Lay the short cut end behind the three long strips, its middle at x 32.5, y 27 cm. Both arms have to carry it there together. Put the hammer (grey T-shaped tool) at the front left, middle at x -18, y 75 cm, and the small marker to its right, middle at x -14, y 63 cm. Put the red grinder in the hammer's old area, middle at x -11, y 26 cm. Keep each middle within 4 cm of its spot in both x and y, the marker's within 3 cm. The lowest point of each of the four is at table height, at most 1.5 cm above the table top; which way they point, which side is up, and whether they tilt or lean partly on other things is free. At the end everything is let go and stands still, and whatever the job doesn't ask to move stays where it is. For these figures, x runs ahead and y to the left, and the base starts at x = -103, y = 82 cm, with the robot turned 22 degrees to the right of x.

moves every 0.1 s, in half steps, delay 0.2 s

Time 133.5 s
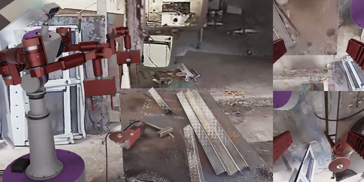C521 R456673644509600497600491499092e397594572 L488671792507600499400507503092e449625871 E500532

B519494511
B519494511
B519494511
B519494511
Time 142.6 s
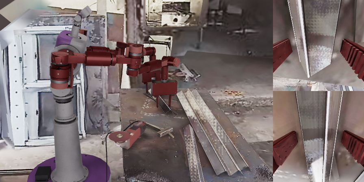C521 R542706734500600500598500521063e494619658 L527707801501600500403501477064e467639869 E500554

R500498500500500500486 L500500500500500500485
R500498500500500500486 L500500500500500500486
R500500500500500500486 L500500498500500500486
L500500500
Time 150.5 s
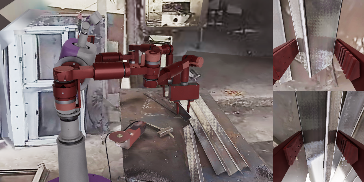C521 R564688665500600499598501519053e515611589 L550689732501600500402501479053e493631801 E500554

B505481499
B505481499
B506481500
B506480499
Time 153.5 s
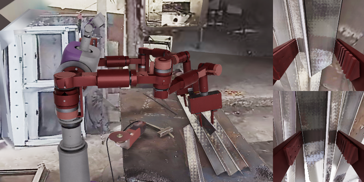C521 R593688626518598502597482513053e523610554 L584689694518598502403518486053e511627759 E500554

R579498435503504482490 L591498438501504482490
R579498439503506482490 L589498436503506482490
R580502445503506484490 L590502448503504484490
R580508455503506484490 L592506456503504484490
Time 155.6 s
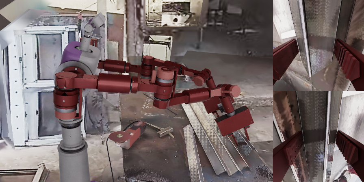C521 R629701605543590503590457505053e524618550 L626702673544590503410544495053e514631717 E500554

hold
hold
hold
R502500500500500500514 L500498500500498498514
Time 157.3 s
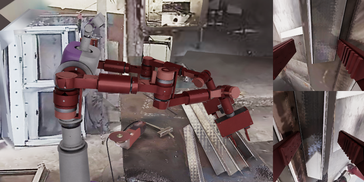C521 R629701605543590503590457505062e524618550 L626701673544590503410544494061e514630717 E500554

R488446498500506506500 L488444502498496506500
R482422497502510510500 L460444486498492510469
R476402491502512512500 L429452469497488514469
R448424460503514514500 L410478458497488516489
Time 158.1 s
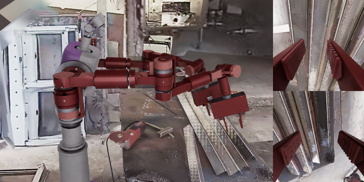C521 R611678594527596499596473489062e522605533 L599689662528596504406528480032e516624725 E500554

R412490404503516516500 L390510447495490514500
R410492406501514516500 L390508447495490516500e500500496
R410492404501514516500 L390508445497490516500e501500488
R412492406503514516500 L394508447497490516500
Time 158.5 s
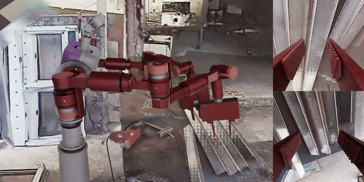C521 R591676574516599499596484478061e516602509 L575692650516599502406516470031e516626725 E500554

R412492404503516514500 L392508445495492516500
R423492421501514512500 L408508454497492512500
R437494431501512512500 L424508463498494510500
R458496452502508508500 L449504474498496508500
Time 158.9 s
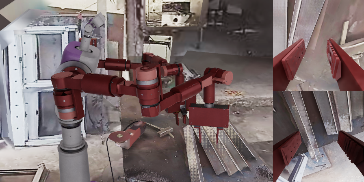C521 R572675554504600499594496467061e507601491 L553694639506600501407505463031e515627722 E500554

R473496471500504504500 L469502485
R486498487 L484502493
L496500498
hold
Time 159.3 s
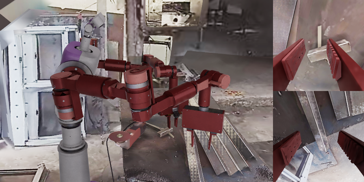C521 R565674547500600500593500463061e501601484 L545694634502600500407502462031e515629720 E500554

hold
L500512500500498502500
L500524500500496502500
L498540498500496502500
L498552498500496502500
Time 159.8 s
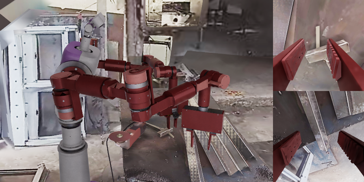C521 R565674547500600500593500464061e501601483 L545696634501600500408500461031e515631720 E500554

L498540500
L498524500
L500518500
L500514500
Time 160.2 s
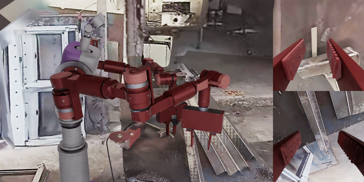C521 R565674547500600500593500463061e501601483 L544705634500600500409500459031e514635719 E500554

L500508502e502492504
Le502490504
hold
hold
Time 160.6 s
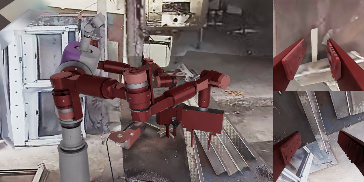C521 R565674547500600500593500463061e501601483 L545707634500600500409500459031e514635720 E500554

hold
L500500500500500500469
L500498500500500498469
L500500500500500500491
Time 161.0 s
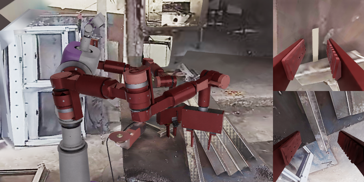C521 R565674547500600500593500463061e501601483 L544707634500600500409500459008e514635720 E500554

L500500500500500500495
L502500500500500498495
L500500500500500500495
L500490500
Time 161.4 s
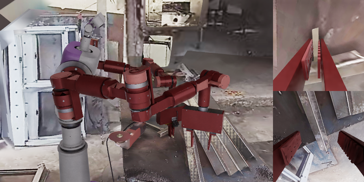C521 R565674547500600500593500463061e501601483 L544707634500600500409500459007e514634720 E500554

L500480500
L500466500
L500456500
L500462500
L500472500
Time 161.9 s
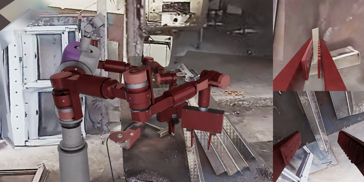C521 R565674547500600500593500463061e501601483 L545701634500600500409500459007e515632720 E500554

L502486498
hold
hold
hold
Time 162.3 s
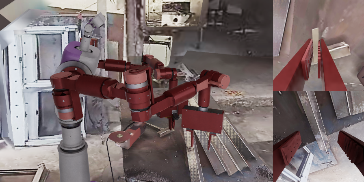C521 R565674547500600500593500463061e501601483 L545697634500600500409500459007e515629721 E500554

hold
L493500514
L489500528
L482498553500500502494
L471498575
L464498599500500504494
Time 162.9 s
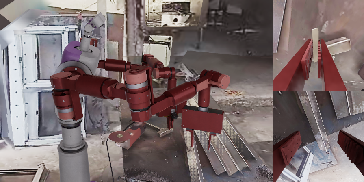C521 R565674547500600500593500463061e501601483 L541697642499600500409499459007e515631730 E500554

L458498613
L458498623500498504494
L455496624
L455496624500498504494
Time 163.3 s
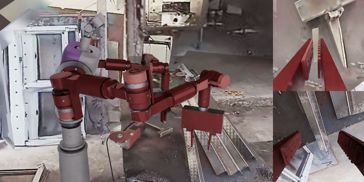C521 R565674547500600500593500463061e501601483 L531696666497600500409497460007e511634753 E500554

L456498622500500504494
L456498620502500504494
L454498620502498504494
L454498622500498504494
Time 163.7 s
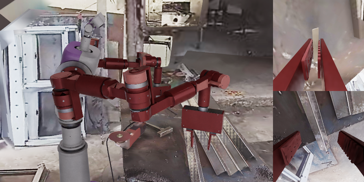C521 R565674547500600500593500463061e501601483 L522695689494600500409495460007e502637774 E500554

L454498620500500506494
L462518599
L473538575e430534558
L485542539e455538526
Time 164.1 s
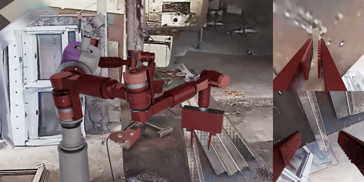C521 R565674547500600500593500464061e501601484 L513696713491600500409492460007e488639793 E500554

L496540510
L498530500
L498522500
L500512500
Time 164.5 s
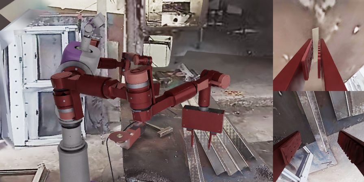C521 R565674548500600500593500464061e502601484 L510704718491600500409492459007e480644798 E500554

Le498514496
Le498512496
hold
hold
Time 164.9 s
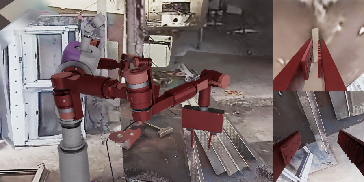C521 R565674548500600500593500464061e502601484 L510706718491600500409491459007e479646798 E500554

hold
L500500500500500500519
L500500500500500500519
L502498500500500500507
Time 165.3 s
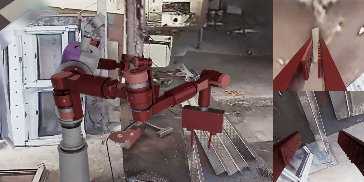C521 R565674548500600500593500464061e502601484 L510706718491600500409491459021e479647798 E500554

hold
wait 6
L500488500
L502476500
L504458498500496500500
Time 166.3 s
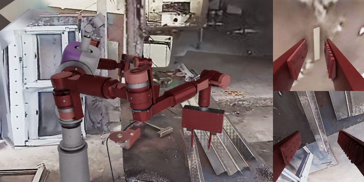C521 R565674548500600500593500464061e502601484 L510705718490600500409491459025e480646798 E500554

L504444498502494500500
L511432476504490498521e541490468
L516424455504486498521e560488446
L524458417504486498505
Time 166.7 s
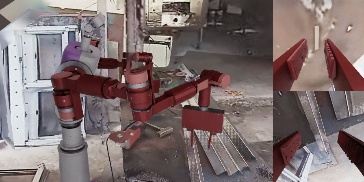C521 R566674548500600500593500464061e502601484 L512692715491600502412492453043e487643792 E500554

L531490387504486496500
L529500377504488498500
L529502377504488498500
L529502377504486498500
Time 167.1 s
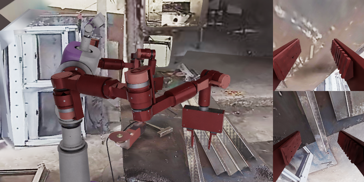C521 R566674548500600500593500464061e502601484 L517688695491600503417495444046e500641775 E500554

L529500379504486498500
L531500381504486498500
L529500381504488498500
L523500395504490498500
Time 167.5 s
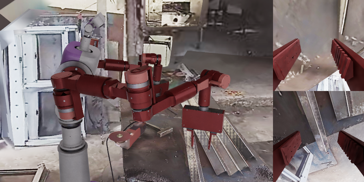C521 R566674548500600500593500464061e502601484 L524689669492600505424497435046e511637751 E500554

L518500415502490498500
L513500440502494498500
L507500464502496500500
L503500482
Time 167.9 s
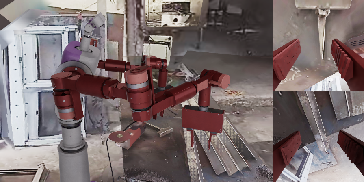C521 R565674548500600500593500464061e502601484 L528689651493600507429499430046e515633733 E500554

L500500496
hold
hold
L502510498
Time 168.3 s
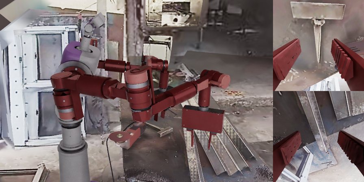C521 R565674548500600500593500464061e502601484 L529689649492599507430500429046e515633729 E500554

L502520496500498498500
L504540496498496498500
L504558496498494500500
L502556498
L498548498
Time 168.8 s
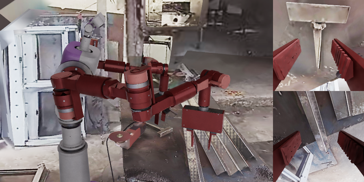C521 R565674548500600500593500464061e502601484 L530698648493600506432500427046e514637730 E500554

L500534500
L500524500
L500512500500500500460
L500502502500500500460
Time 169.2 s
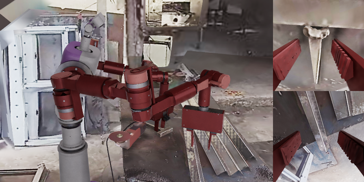C521 R565674548500600500593500464061e502601484 L530705647493600506432500426046e513640730 E500554

L500500502500500500477
L500500500500500500485
L500500500500500500485
L500500500500500500485
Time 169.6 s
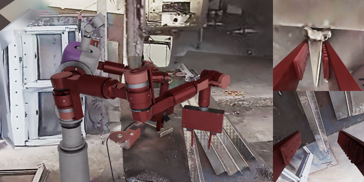C521 R565674548500600500593500464061e502601484 L530705648493600507432500426017e513640730 E500554

L500490500
L500480500
L500466500
L502454500
L502462498
L500474498
L500486500
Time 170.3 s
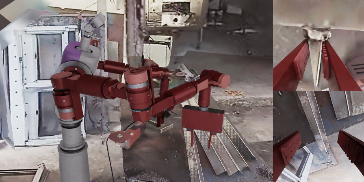C521 R565674548500600500593500464061e502601484 L530698648493600507432500427017e514638730 E500554

L500496500
hold
hold
R492500508500500500531 L497498514
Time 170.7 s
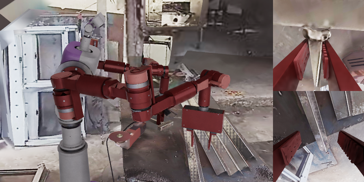C521 R565674548500600500593500464061e502601484 L530696648493600507432500426017e514636730 E500554

R481500517500502500531 L495498526500498500490
R463502535500502500511 L492498554502494500490
R446502550 L487498576500492500490
R427502565500502500500 L484498601500490500490
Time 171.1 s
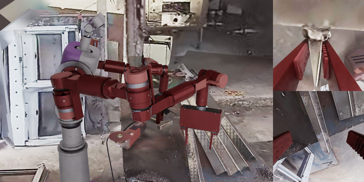C521 R559674553500600499592500462092e502600484 L528696656493600507434500425017e513638739 E500554

R415504577500504500500 L481498619500488500490
R411504583500502500500 L481498625500486500490
R411504583502502500500 L479498625500486500490
R411504583502504500500 L479498625500486500490
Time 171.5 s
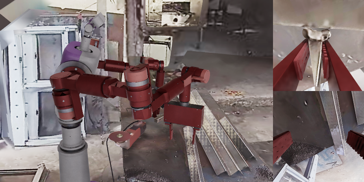C521 R541675569500600500591500458092e504599487 L524695680492600506441500419017e507641760 E500554

R409504585 L479498625502486500490
R409504585500502500500 L479498627502486500490
R409504583 L479498629500486500490
R411504583500502500500 L479498625500486500490
